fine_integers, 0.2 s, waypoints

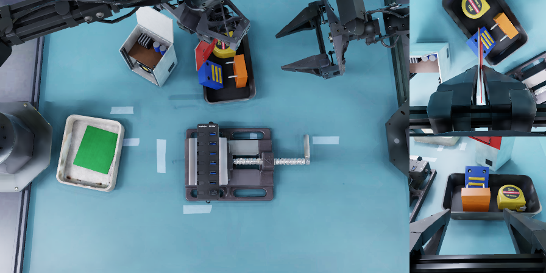R 181 -146 116, -11 92 -37, 99 12 2, 64. L 167 17 221, 14 -7 -99, -54 -84 -1, 3. Camera -152 4 806, 22 3 -98, 0 -100 -3
18091,-14587,11648,-13694,-15641,-9453,6443,16678,1668,22101,29738,-8762,2455,275

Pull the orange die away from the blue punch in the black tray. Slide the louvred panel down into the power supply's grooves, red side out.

18112,-16028,12264,-13888,-15653,-9366,6446,16872,4861,23999,26853,-14188,2430,0
